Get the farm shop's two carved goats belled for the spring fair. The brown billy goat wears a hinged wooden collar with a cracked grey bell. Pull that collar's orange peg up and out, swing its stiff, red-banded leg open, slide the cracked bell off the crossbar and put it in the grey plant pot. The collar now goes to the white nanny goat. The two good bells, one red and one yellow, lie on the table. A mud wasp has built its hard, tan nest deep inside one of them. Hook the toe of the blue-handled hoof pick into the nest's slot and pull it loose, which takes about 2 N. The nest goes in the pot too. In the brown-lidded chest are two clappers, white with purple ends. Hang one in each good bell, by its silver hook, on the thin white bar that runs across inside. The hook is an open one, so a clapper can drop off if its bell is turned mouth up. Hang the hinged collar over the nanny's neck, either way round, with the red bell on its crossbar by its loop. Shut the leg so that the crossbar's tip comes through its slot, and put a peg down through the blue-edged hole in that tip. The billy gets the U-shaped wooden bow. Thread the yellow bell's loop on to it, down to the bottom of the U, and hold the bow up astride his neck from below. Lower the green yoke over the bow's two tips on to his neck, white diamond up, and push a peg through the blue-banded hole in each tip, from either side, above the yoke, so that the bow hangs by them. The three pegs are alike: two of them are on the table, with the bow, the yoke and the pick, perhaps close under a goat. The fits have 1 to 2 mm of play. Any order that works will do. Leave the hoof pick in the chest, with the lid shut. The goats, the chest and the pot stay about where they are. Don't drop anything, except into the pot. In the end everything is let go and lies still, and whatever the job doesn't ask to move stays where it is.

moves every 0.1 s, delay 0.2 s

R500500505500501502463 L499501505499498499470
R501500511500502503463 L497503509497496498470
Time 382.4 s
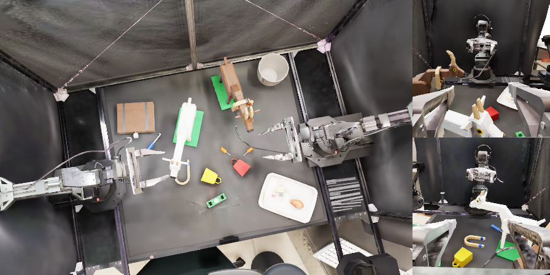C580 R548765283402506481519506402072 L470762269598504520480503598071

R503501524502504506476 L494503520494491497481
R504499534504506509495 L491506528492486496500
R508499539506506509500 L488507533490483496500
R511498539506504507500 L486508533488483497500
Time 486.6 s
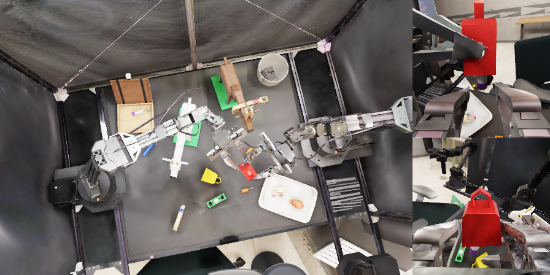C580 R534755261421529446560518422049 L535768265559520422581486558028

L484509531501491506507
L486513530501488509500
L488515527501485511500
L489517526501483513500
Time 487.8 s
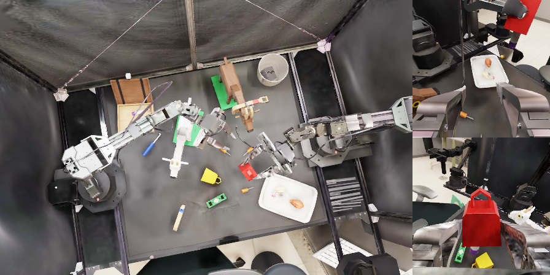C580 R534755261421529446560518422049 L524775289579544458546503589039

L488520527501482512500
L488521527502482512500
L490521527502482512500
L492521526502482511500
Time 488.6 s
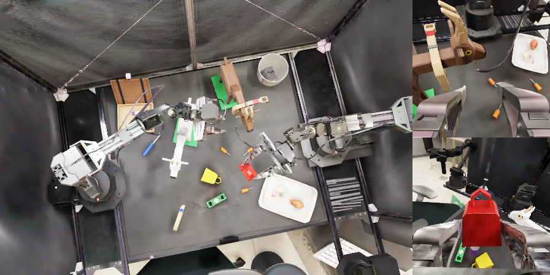C580 R534755261421529446560518422049 L519783306577564495501507600039

L506516519504489506500
L507516516503492505500
L507516515503493505500
L508515514502493505500
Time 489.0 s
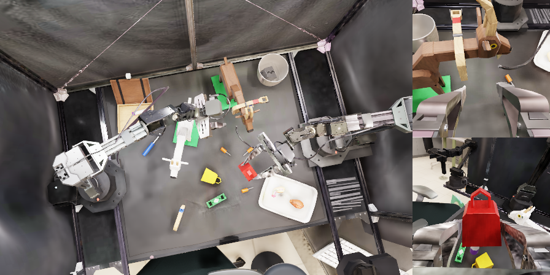C580 R534755261421529446560518422049 L519785312572569507486505599039

L508515512502494504500
L507514511502495503500
L506512507502498503500
L506512508502498503500
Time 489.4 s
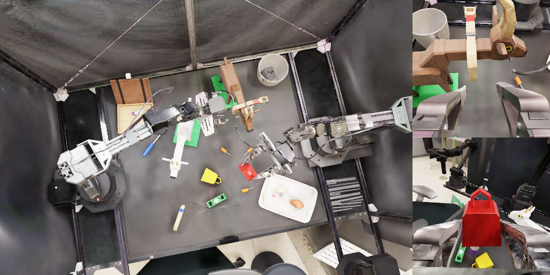C580 R534755261421529446560518422049 L521787316569571515476503597039

L506513508502497503500
L507513508502496503500
L506512506502498502500
L505510504
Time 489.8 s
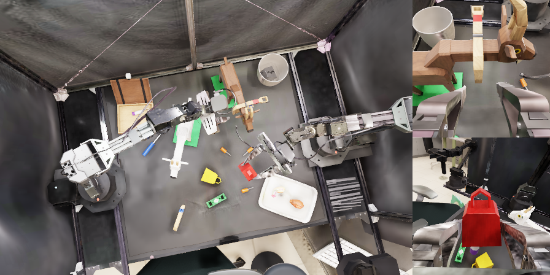C580 R534755261421529446560518422049 L522788318567572518473502596039

L503509503
L503509502
L503510502
L502507501
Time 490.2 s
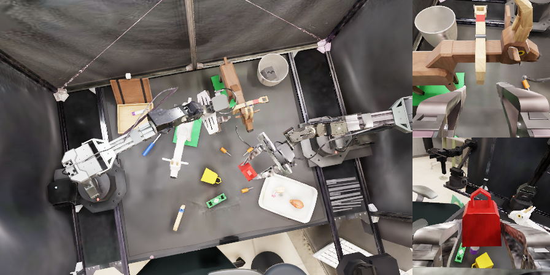C580 R534755261421529446560518422049 L522788319567572519471501596039

L501504501
hold
hold
hold
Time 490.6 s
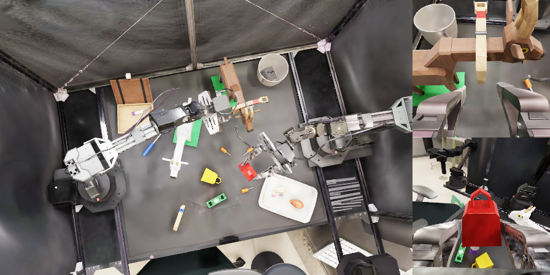C580 R534755261421529446560518422049 L523790319566572520471500596039

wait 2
L503502500
L505504501
L509509501
L510510502
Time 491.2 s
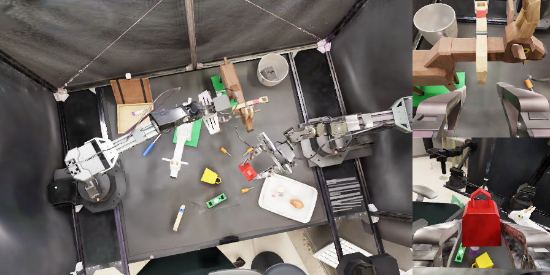C580 R534755261421529446560518422049 L524791320566572520471500596039

L509511503
L506506501
L505505501
L506504501
